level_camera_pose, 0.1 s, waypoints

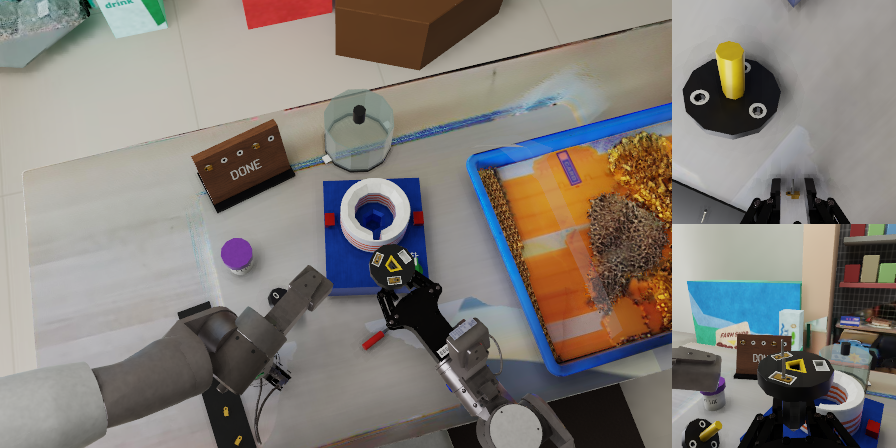R 73 840 249, -59 -1 81, 81 0 59, 20. L -105 972 137, 3 100 4, 79 0 -62, 21. Camera 985, 0 93 36, 100 0 0
R518710312441499581581500559020 L474743284503600504579500438021

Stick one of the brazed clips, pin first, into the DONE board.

R518710312441500581581500559000 L474743284504600504579499438022
